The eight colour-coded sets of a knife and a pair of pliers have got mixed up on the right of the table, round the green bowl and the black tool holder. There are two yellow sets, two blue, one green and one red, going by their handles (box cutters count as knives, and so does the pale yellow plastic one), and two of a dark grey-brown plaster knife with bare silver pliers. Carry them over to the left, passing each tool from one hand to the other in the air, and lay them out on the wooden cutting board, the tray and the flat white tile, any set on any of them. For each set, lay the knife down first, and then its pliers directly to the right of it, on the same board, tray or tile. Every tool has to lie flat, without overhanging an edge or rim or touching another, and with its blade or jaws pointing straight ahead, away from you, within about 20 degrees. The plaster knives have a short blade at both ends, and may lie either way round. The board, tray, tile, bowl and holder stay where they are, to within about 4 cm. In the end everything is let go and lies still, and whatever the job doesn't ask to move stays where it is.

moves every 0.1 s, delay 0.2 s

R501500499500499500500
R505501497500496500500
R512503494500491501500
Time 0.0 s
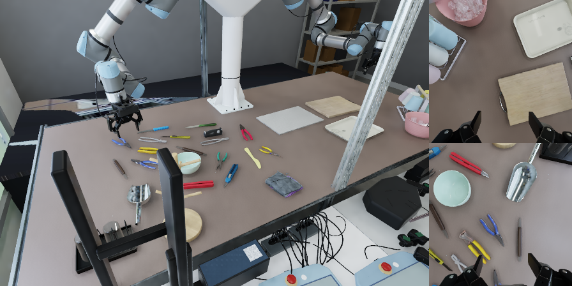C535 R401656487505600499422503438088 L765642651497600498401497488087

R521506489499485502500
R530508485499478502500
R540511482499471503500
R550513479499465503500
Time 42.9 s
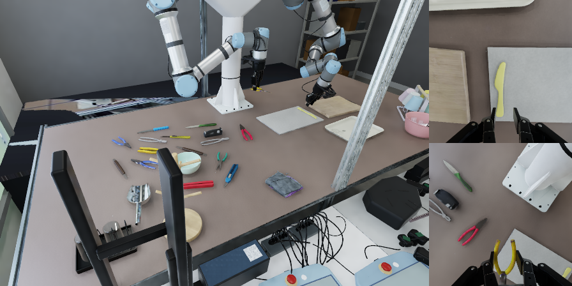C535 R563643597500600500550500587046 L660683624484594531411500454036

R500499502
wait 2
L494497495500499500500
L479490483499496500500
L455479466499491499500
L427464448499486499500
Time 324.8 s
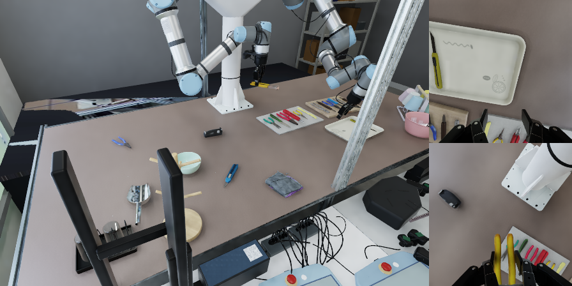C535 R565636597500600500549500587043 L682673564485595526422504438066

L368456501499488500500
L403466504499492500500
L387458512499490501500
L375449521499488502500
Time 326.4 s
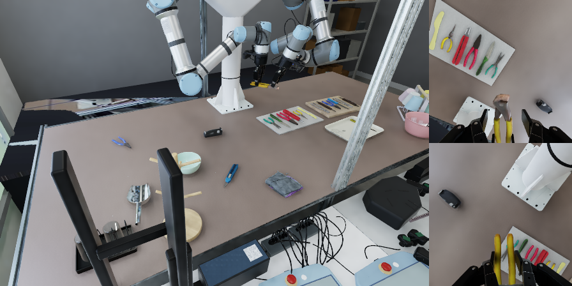C535 R565636597500600500549500587043 L584632585472594517448501414066

L491492506
L495495503
L497497502
L498498501
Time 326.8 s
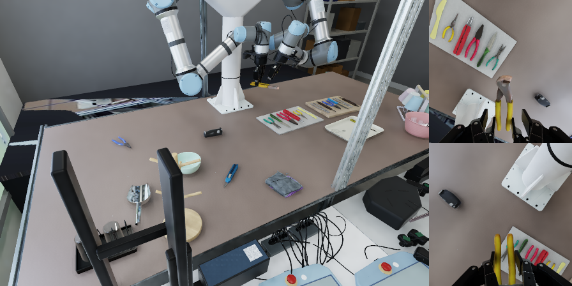C535 R565636597500600500549500587043 L579628589471594517451501413066

L499498501
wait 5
R503489499
R506478498501501499490
R508470496
R511465495
R509470495
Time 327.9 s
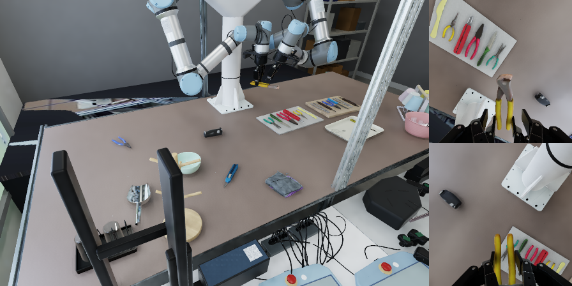C535 R565634597500600500550500587043 L578627589470594517451501413066

R507476496
R505484497
R503490498
R502494499
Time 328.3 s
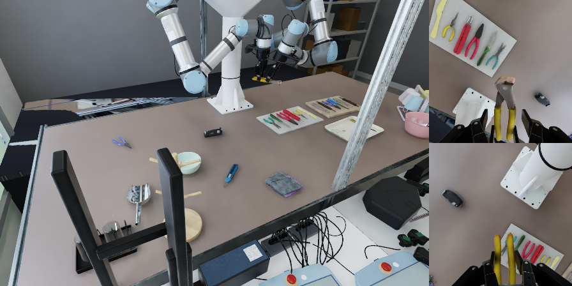C535 R567627596500600501550499587043 L578627589470594517450501413066

R502497499
R501498499
hold
hold
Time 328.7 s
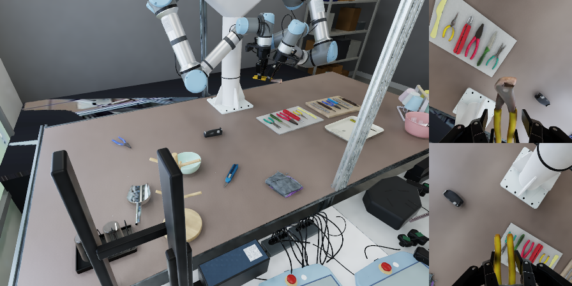C535 R568625595501600501550499586043 L578627589470594517450501413066

L500500500500500500460
L500500500500500500460
L500500500500500500460
hold
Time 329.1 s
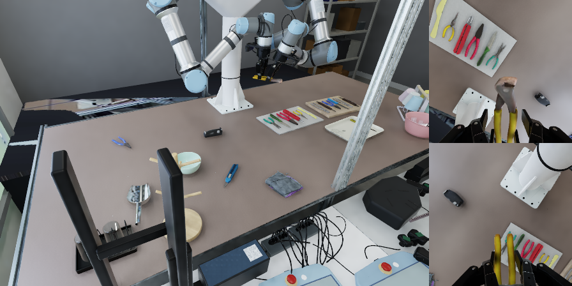C535 R568625595501600501550499586043 L578627589470594517450501413066

L500500500500500500460
L500500500500500500460
L500500500500500500460
R501500500500500500516 L500500500500500500460
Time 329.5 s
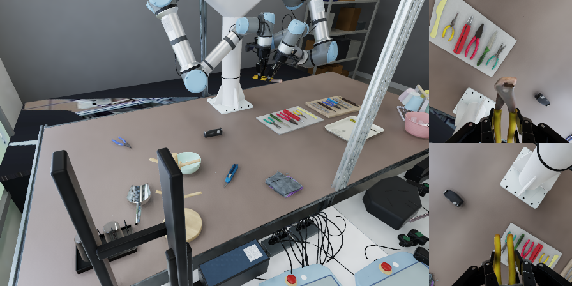C535 R568625595501600501550499587043 L578627589470594517450500413043

R501500500500500500516
R501500500500500500516
R500500500500500500516
R500496500500500500511
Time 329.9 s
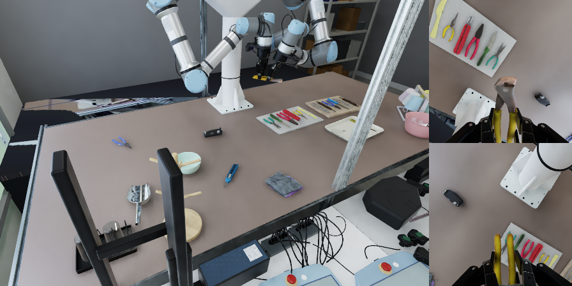C535 R568625595501600501550499586046 L578627589470594517450500413042

R500492500
R500482500
R499474501
R499469501500500500494
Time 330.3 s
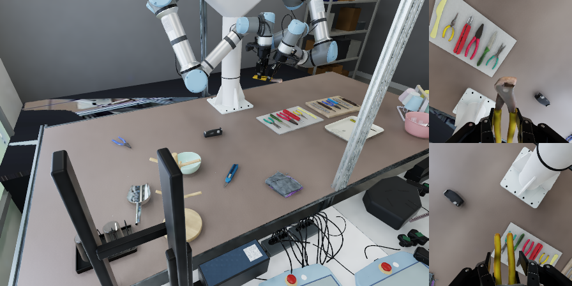C535 R568624595501600501550499586059 L578627589470594517450500413042

R499466501500500500494
R499474501500500500494
R499482501
R499490501
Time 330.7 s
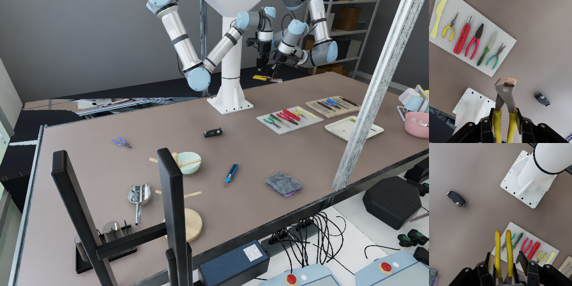C535 R568618595500600500550499586056 L578627589470594517450500413042

R499495501
R500498501
hold
hold
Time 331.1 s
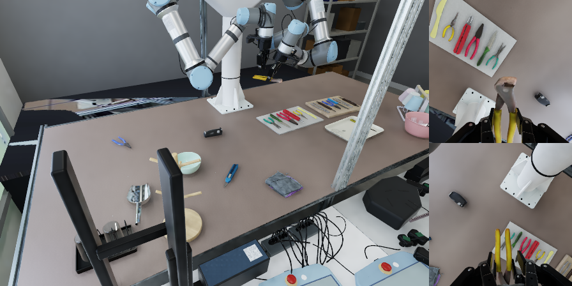C535 R568614595500600500550500586053 L578627589470594517450500413042

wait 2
R500502500
L503503497
R500502500 L510509491499501499490
R499502499 L523519480499503498490
R499502499 L539531468499506497490
R499502500 L559544457499509496490
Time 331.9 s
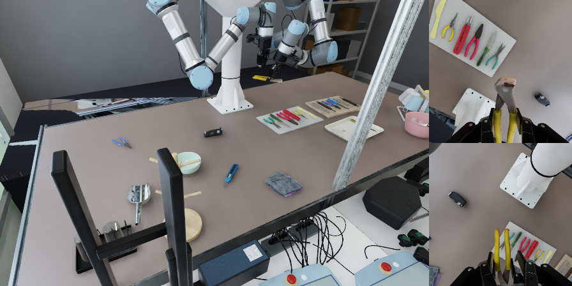C535 R568614595501600500550499586053 L578628589470594517450500413042

L578556448499512496490
L599565443499514496490
L583553455499511497490
L598558455499512497490
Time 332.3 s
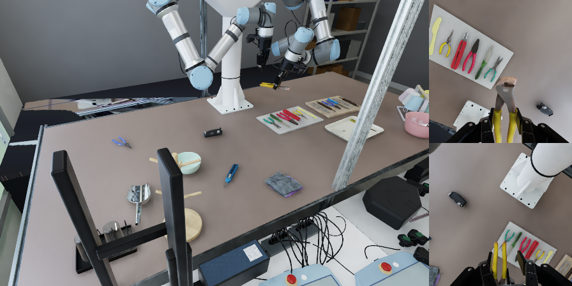C535 R568614595501600500550499586053 L590637579474595518444501417042

L615562458500513497490
L596550468500511498490
L617555470501512498490
L635558475501514499490
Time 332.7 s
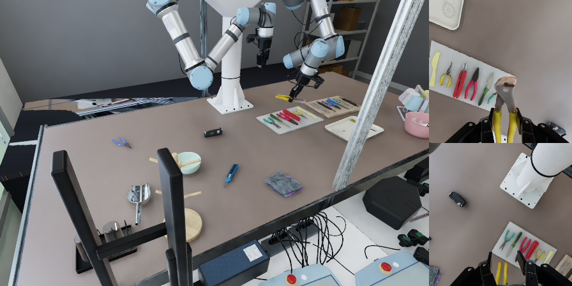C535 R568614595501600500550499586053 L613651567479596520436502423042

L611547482501511499490
L630551488501512500490
L597537495501509500490
L617541502502510501490
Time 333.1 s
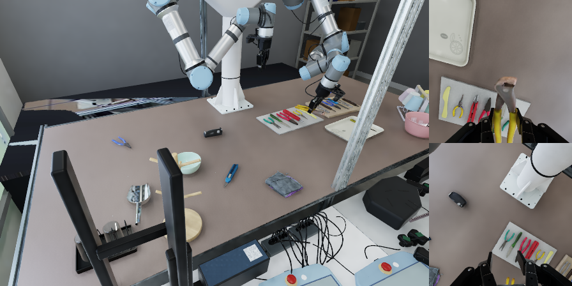C535 R568614595500600500550499586053 L641664560482596522428503431042

L634543510502511501490
L611535511502509501490
L624536519502510502490
L628535528502511503490
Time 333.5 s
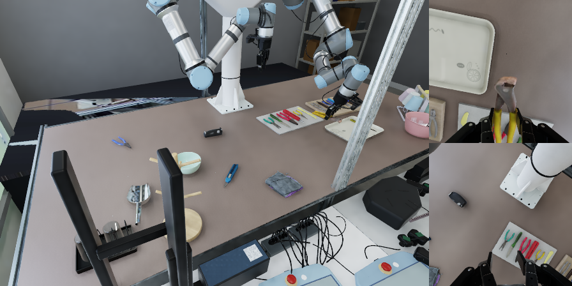C535 R568614595500600500550499586053 L668674559484595525422503437042

L602527525501508502490
L606526532501509503490
L601523536501508503490
L597522539501508503490
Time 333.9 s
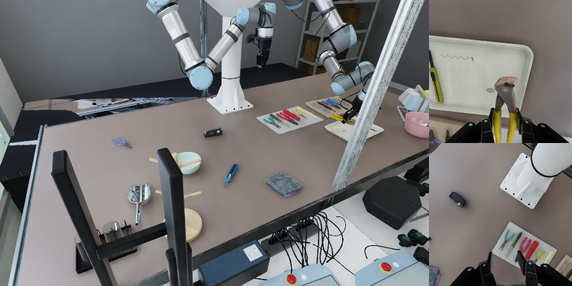C535 R568614595500600500550499586053 L696682563484595528417503444042

L586518538501507503490
L566514531501505502490
L544509522500503502490
L527505514
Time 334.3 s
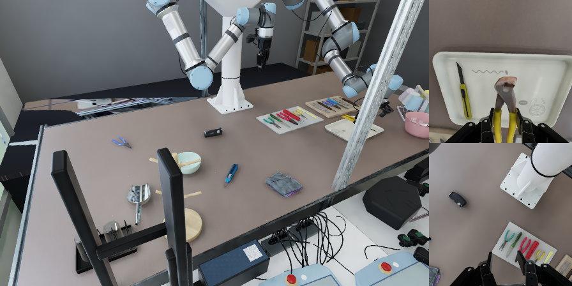C535 R568614595500600500550499586053 L718687571484594530414501450042

L515503508
L508501505
L505501503
L503500502
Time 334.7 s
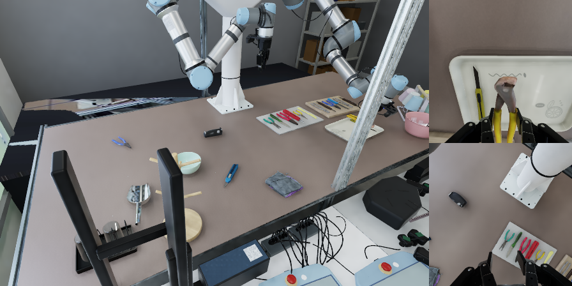C535 R568614595500600500550499586053 L726689575483594530413500452042

L503500502
L502500502
L502500502
L502500502
L502500501
L502500501
L502500501
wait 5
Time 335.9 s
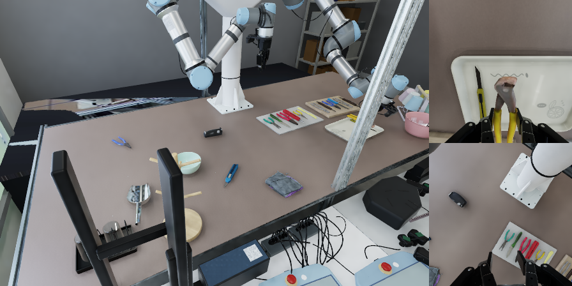C535 R568614595500600500550499586053 L727689576483594530413500451042

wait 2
R502503497500501500500
R506511488500505501500
R513524473500512501500
R518542454500520501500
R521560433500528502500
R520578410499535502500
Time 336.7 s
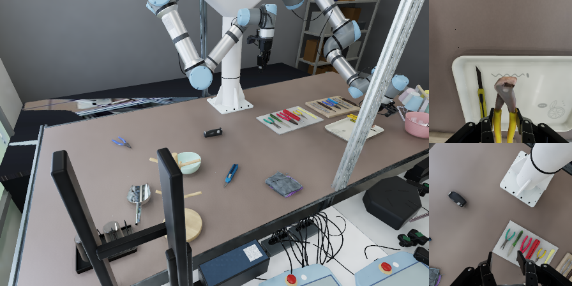C535 R569616593500600500554499584053 L727689576483594530413500451042

R514565424499529501500
R508576406499534501500
R497586388499538501500
R495571407500531501500
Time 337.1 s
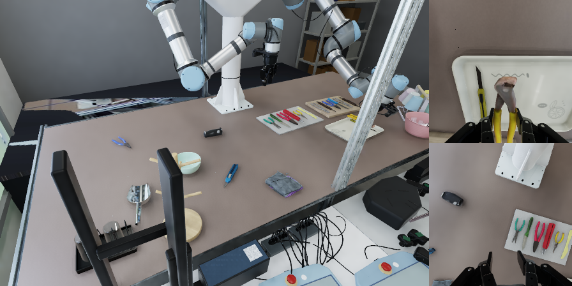C535 R574631575499600500572501569053 L727689576483594530413500451042

R482582386500537501500
R483561414500527501500
R468573393499534500500
R472555418499526500500
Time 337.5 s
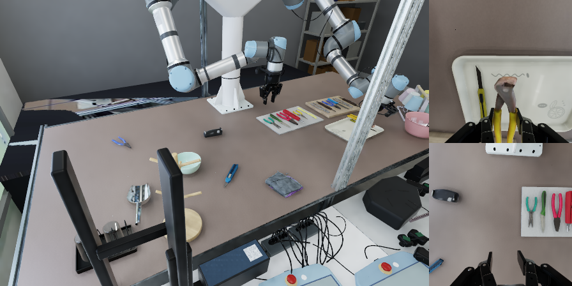C535 R574649552499600500589501546053 L727689576483594530413500451042

R455568395499532500500
R462552419500525500500
R444562399500531500500
R454547423500524500500
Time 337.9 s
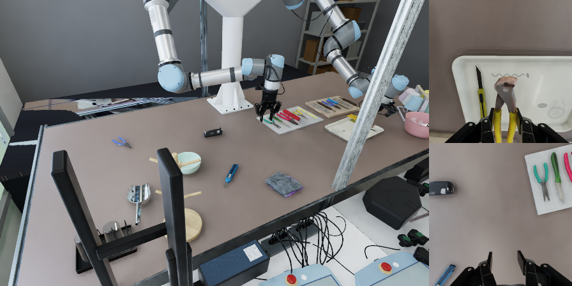C535 R567664529499600499597501523053 L727689576483594530413500451042

R436556407500530500500
R420560399500533499500
R432549418500527499500
R422549416500528499500
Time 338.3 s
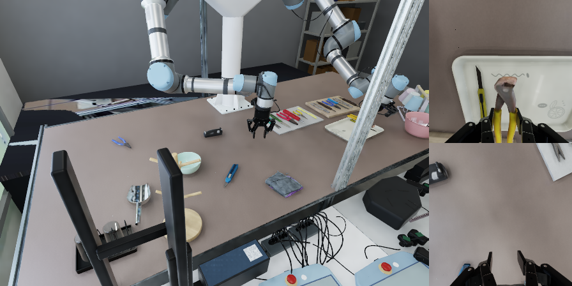C535 R555677508499600499600501500053 L727689576483594530413500451042

R420544423501527499500
R422540430501525499500
R435532445501520500500
R453522463500514500500
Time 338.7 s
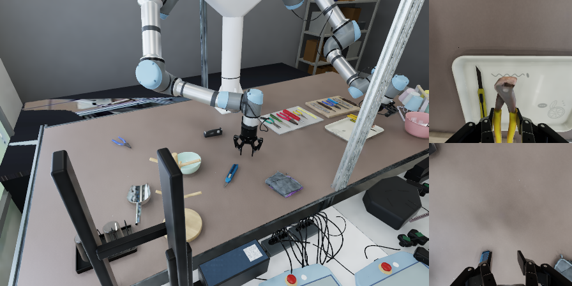C535 R537688488500600500597500477053 L727689576483594530413500451042

R471514479500509500500
R483508489500505500500
R491504495
R494503497
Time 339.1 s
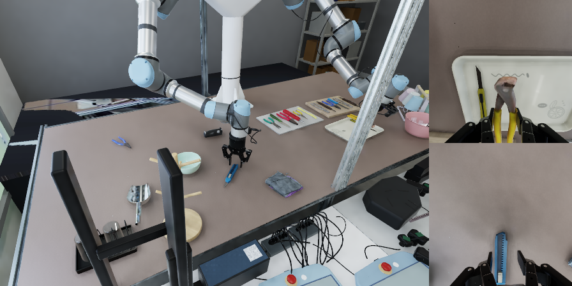C535 R525694477500600500593500464053 L727689576483594530413500451042

R496502498
R497502499
R497502499
R497502500
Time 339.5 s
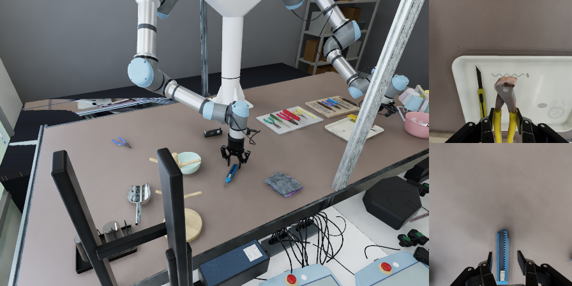C535 R523695477500600500593500463053 L727689576483594530413500451042

R497502500
R498501500
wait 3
R499503500 L500506500
R499505500 L500512500
R499507500500501500500 L500518500
R499509501 L500522500501501500490
R500510501500502500500 L500524500
